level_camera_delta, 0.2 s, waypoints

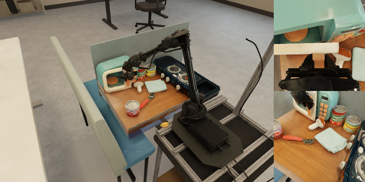R -50 572 761, -14 90 41, 94 0 33, 20. Camera 664, 0 66 75, 100 0 0

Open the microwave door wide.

R501500459499531500495
